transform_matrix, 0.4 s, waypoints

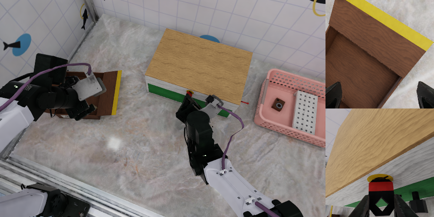R 452 24 115, 85 39 -36, 0 -68 -73, 23. L 328 330 141, 45 -6 -89, -59 -77 -24, 72. Camera 144 0 753, 36 14 -92, 35 -94 0
right matrix: 0.527 0.004 0.850 0.452 -0.623 -0.679 0.389 0.024 0.578 -0.735 -0.355 0.115; gripper: 0.023
left matrix: 0.672 -0.590 0.448 0.328 -0.635 -0.770 -0.061 0.330 0.381 -0.243 -0.892 0.141; gripper: 0.072

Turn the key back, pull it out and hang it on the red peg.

right matrix: 0.508 0.003 0.861 0.454 -0.358 -0.909 0.214 0.024 0.783 -0.417 -0.461 0.117; gripper: 0.009
left matrix: 0.674 -0.588 0.447 0.328 -0.633 -0.772 -0.060 0.330 0.380 -0.242 -0.893 0.139
